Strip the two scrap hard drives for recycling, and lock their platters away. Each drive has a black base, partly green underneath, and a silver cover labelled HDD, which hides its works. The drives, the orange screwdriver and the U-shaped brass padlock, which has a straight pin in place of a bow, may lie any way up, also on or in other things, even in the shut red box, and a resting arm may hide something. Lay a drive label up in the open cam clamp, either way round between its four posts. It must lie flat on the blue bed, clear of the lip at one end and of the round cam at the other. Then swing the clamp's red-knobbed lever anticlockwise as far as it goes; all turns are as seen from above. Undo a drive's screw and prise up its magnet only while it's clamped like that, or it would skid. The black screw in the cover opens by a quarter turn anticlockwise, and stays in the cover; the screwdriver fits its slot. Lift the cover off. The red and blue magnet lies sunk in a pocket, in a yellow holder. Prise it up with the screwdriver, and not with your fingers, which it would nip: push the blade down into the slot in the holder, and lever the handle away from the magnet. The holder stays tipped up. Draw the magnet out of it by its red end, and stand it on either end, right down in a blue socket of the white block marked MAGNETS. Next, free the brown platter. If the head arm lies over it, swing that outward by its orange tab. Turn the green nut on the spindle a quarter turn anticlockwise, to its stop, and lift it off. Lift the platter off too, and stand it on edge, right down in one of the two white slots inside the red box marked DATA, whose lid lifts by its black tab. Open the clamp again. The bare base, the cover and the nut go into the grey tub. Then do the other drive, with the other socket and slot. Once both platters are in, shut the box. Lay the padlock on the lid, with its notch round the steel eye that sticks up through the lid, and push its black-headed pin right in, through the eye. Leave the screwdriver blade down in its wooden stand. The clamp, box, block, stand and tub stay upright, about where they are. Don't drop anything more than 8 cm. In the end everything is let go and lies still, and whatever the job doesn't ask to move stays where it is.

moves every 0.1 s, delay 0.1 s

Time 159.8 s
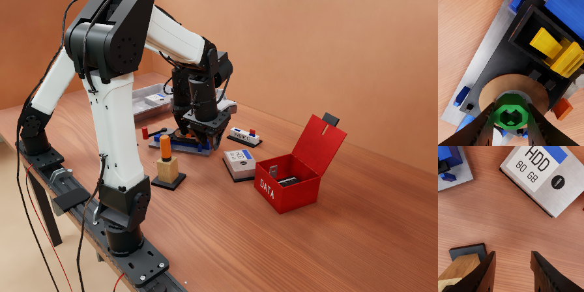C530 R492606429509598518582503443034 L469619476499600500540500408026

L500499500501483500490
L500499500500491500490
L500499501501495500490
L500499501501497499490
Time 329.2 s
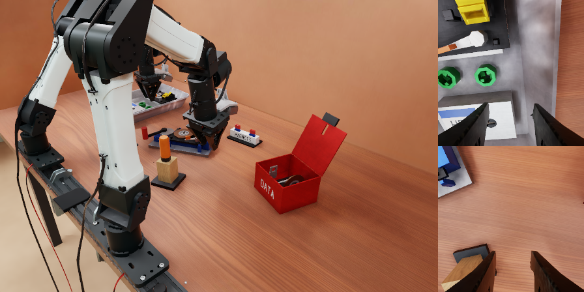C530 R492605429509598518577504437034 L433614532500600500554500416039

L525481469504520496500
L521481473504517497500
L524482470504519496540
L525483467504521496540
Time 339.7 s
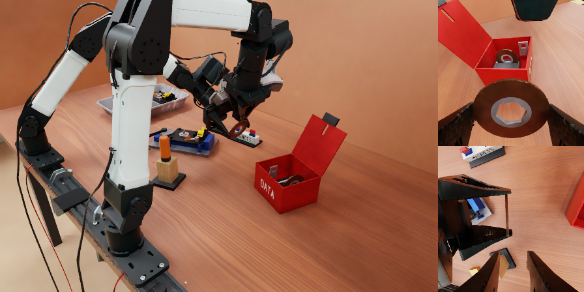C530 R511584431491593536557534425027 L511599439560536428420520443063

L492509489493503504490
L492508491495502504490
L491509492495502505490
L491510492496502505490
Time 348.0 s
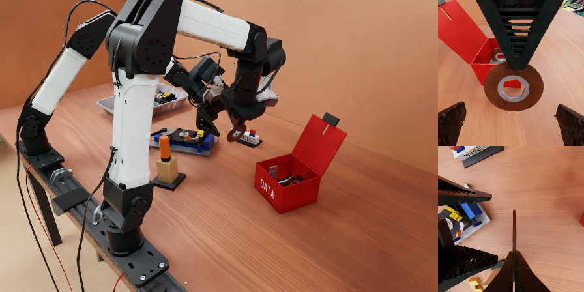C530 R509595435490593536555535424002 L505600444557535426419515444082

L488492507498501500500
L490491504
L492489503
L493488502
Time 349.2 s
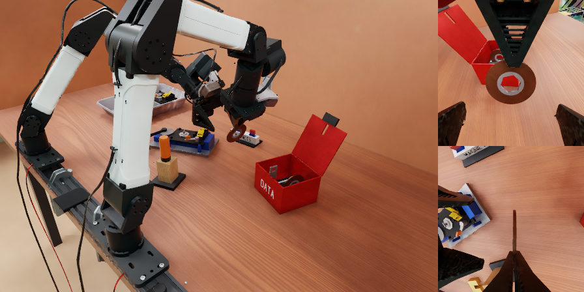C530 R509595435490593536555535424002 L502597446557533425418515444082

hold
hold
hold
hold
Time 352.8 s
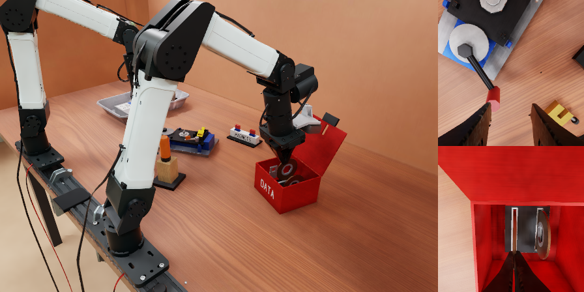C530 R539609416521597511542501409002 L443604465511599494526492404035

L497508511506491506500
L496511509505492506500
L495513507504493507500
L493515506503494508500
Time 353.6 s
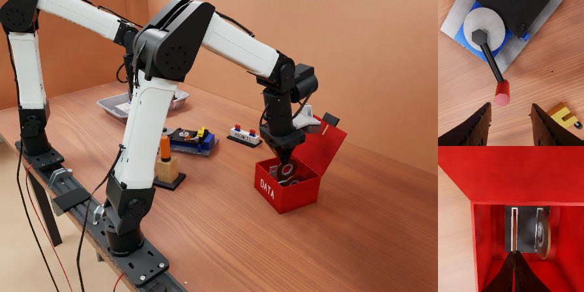C530 R539609416521597511542501409002 L441606467506600498535496406035

L492515505503496507500
L495512505503497506500
L496512505502497506500
L496511504502498506500
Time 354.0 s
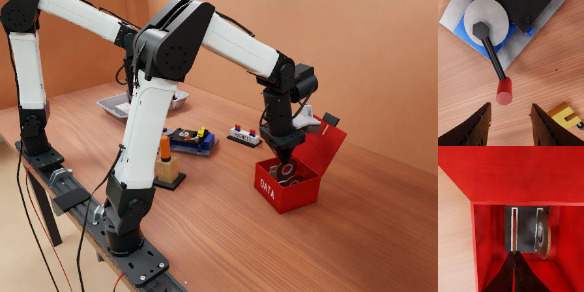C530 R539609416521597511542501409002 L440607467505600498536497407035

L496511504502498505500
L498507504502498503500
L499504503502499502500
L499503502
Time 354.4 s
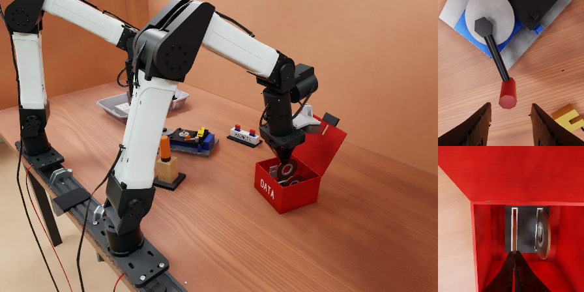C530 R539609416521597511542501409002 L439610468501600500537500407035

hold
hold
hold
hold
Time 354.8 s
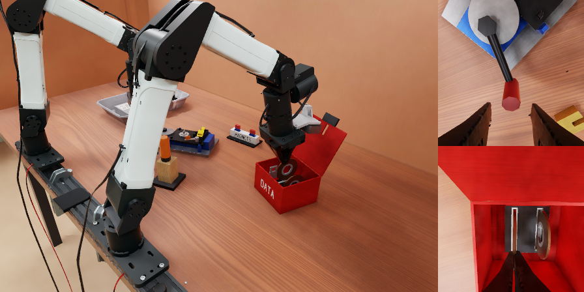C530 R539610416521597511542501409002 L439610468500600501538501407035

R500503500499500501499
R500507500
R499509500499500502499
R499508500499500502499
R499507500
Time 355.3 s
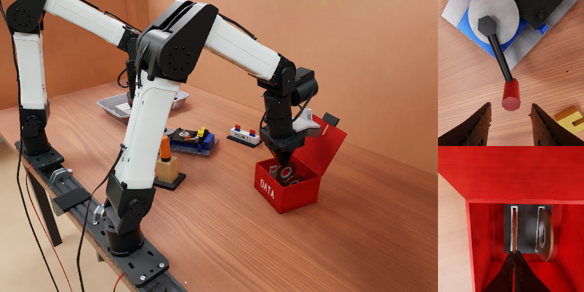C530 R538612415519598509542500409002 L439610468500600501538501407035

R499507500499500502499
R499508500
R499509500499500502499
R499506500
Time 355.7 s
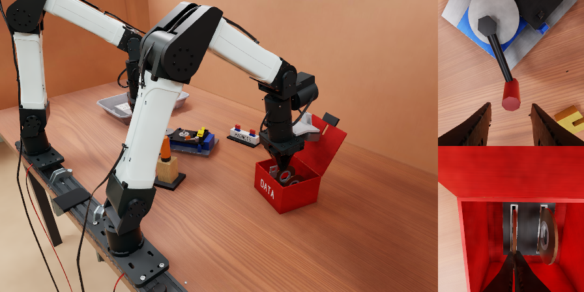C530 R538615415517598508542500409002 L439610468500600501538501407035

R500503500
R500502500
R500502500
R500502500
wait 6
R499500500499500500514 L500511500
R499500500499500500509 L499522500
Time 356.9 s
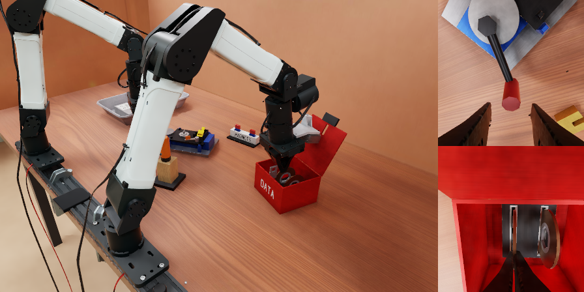C530 R538615415517598508542500409005 L439611469501600501538501407035

R500499500500500500505 L494516509500508499500
R501497502 L489504518501516498500
R505483505503500496500 L493496524502521497500
R509469507505500492500 L497493524502523497500
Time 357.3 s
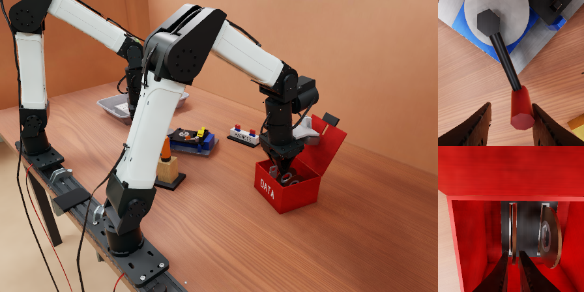C530 R538616415516599507542500409011 L436616472500600499526499403035

R512461509506500491500 L500493522503521497500
R513447509507500490500 L502494526503523497500
R513438508507499490500 L505495529503525497500
R510448507506500491500 L507495524503519497500
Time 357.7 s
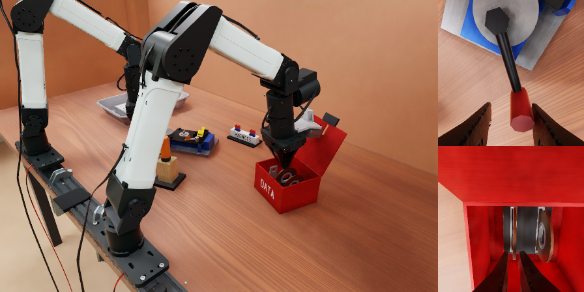C530 R540608416519598509542500409011 L434616477501600499508499400035

R505449503506500492500 L509494524504520497500
R498448497505500493500 L510493526504522497500
R499453498505500493500 L510493525504518497500
R491460494505499493500 L511492524504518497500
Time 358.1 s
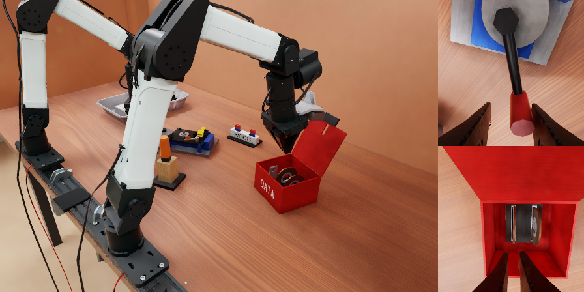C530 R539598416521597511542501409011 L434617482501600499489499401035

R478471487503499495500 L512492523504519497500
R469480481501499498500 L513492525504519497500
R475488485 L515492527504522498500
R487492493 L516492529504525498500
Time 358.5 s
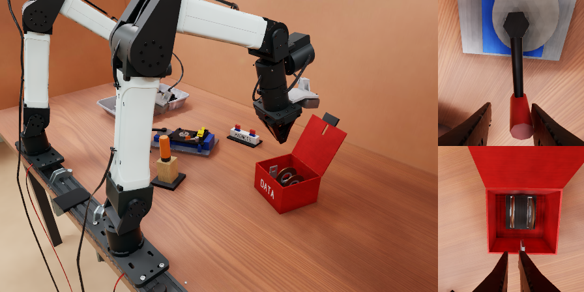C530 R533591412524596512542501409011 L436617486501600499471499404035

R493496497 L519491529504527497500
R493496498 L520491528504528497500
R494496498 L522491526504529497500
R494496498 L523492524503528497500
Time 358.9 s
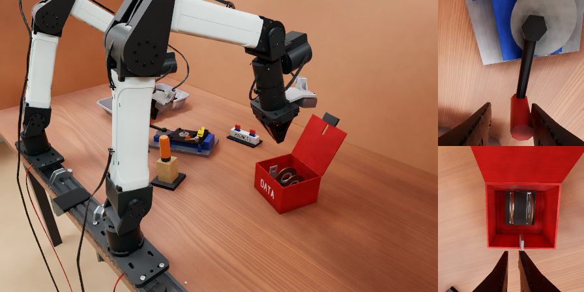C530 R532591411524596512542501409011 L440617493501600500447500415035

R495495499 L518492519503521497500
R497495500 L518492515503519497500
R499497500 L517492513503517498500
L518493513503516498500
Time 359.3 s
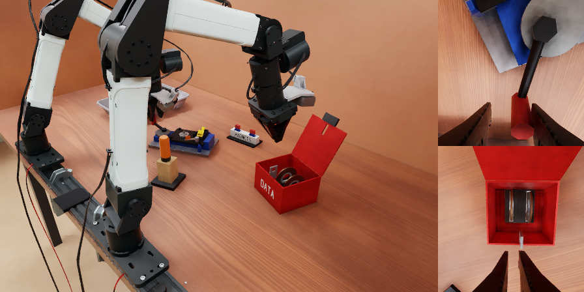C530 R532590411525596513542502409011 L444616496501600500431501427035

L517493512503515498500
L515495509502515498500
L514497507501516499500
L514499506501518500500
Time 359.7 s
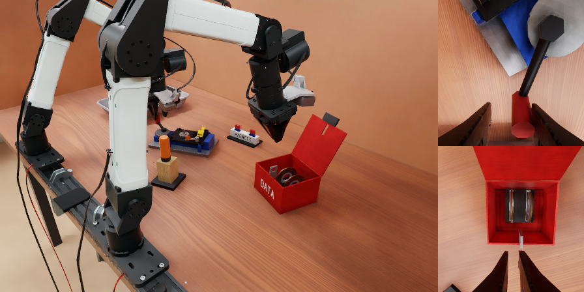C530 R531590411525596513542501409011 L447617498500600500421500439035

L512500505501515500500
L510498505501510499500
L509496504501506499500
L509494504501504498500
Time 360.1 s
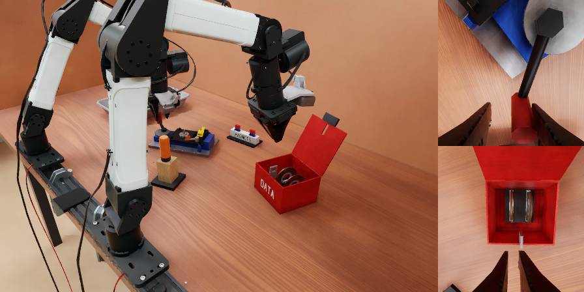C530 R531590411525596513542501409011 L447618498499600499416499446035

L510494504502503498500
L510494504502502498500
L508495503
L505497502
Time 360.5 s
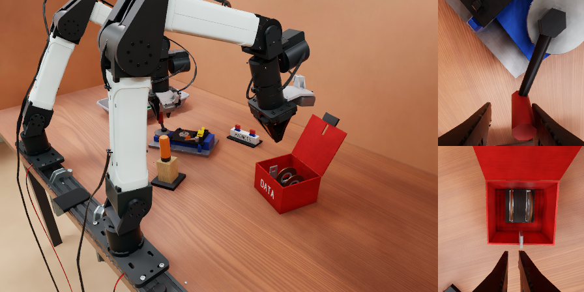C530 R531590411525596513542501409011 L449617499499600500415500448035

L503498501
hold
hold
hold
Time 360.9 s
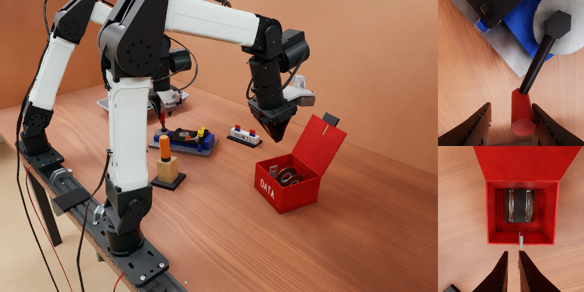C530 R531590411525596513542501409011 L450616499500600500415500448035

hold
hold
R508480503499492497540 L501489501502500497500
R516460505498485495540 L503477502503500494500
R524451510497478492540 L501464497502497495500
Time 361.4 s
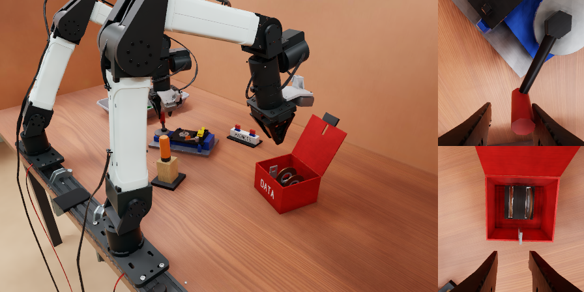C530 R531586410523597512547499412050 L450616499500600501415500448035

R528457512496475491540 L499451491501493496500
R524475508493473495530 L510465484501485496500
R523483507492473496511 L519489477500478496500
R524487507492472495500 L521504472498473498500
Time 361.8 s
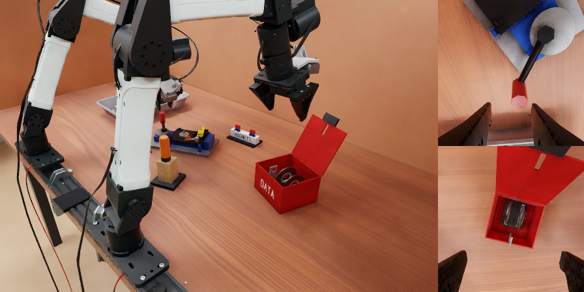C530 R537573413526596513568492427090 L453607495503600502419503442035

R523489508493472495500 L521507471497470498500
R522493508493472495500 L523508473497467497540
R522496508493472495500 L524507473497466497540
R521499508492472496500 L525506473497466497537
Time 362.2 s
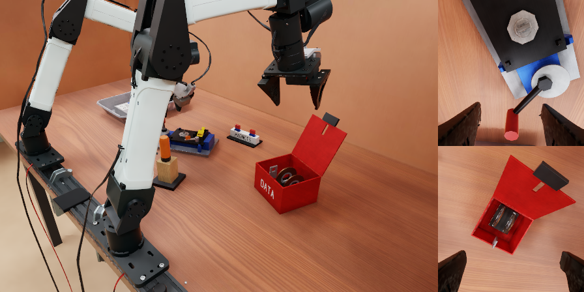C530 R543570414527595513584483449091 L460609486504600503436505423073

R521501508492472496500 L525506473497466497518
R522502508493472496500 L522513477497469497509
R521503507493472496500 L518520480498472497500
R521503507492472496500 L509518489498479499500
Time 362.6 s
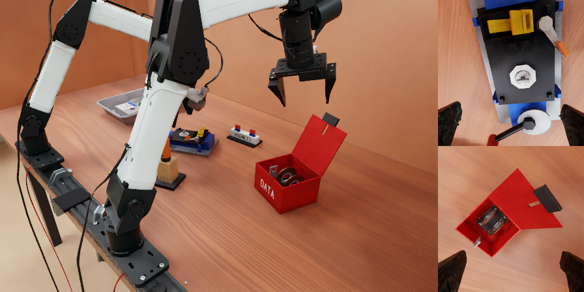C530 R548570416527595513594476476091 L469611478509600504459507409090

R521504507492471496500 L499512494498486501500
R521506507493471496500 L494508499498491502500
R521508507493472496500 L494507500499494502500
R520511507492472497500 L494507500499496502500
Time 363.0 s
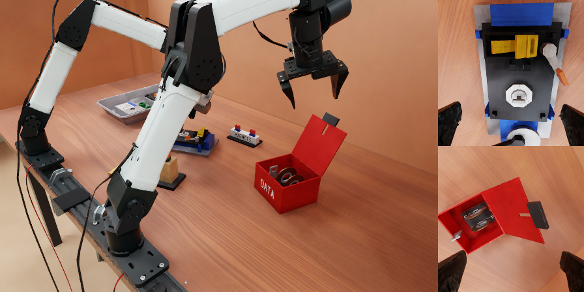C530 R553570418528595513596472505091 L471613476509600504467506406090

R520514508492472497500 L494507500499497502500
R516518506494477499500 L494507500499498502500
R512519503495484501500 L494506499
R508517501497489502500 L496505499
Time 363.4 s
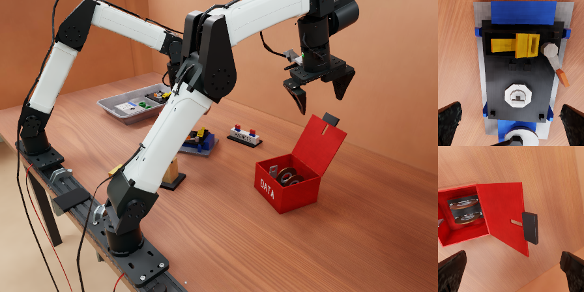C530 R557574419526596511591471530091 L470614476508600503469506405090

R507515502498492502500 L498503500
R506515502498494503500
R506518502498495504500
R507518502498496504500
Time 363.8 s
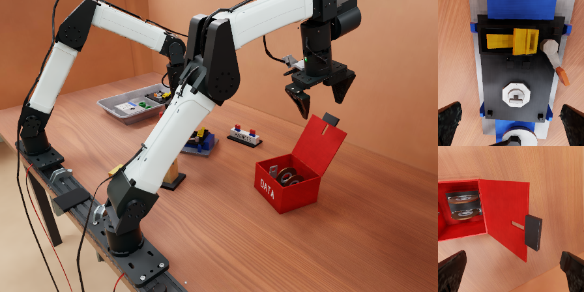C530 R557577419524597510589474537091 L469614476507600503470505405090

R507515502499496503500
R507510502
R505508501
R505506501
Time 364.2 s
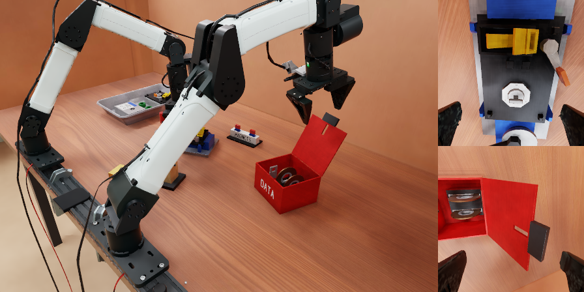C530 R558579419522597509588476541091 L469614476507600503470505405090

R504507501
R505507501
R504507501
R504506502
